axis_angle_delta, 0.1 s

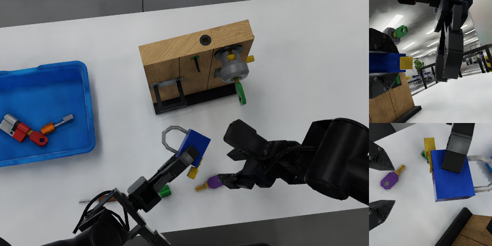R 352 -78 111, 12 43 -89, 82 -55 -16, 50. L 389 8 163, 59 -81 2, 26 17 -95, 28. Camera 233 38 1178, 22 -2 -98, -11 -99 0

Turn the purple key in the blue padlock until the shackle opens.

right position: -0.1 -0.1 -1.0; rotation: 0.11 -0.21 0.97 9.3; gripper: 4.8
left rotation: 0.81 -0.51 0.28 0.1; gripper: 0.0
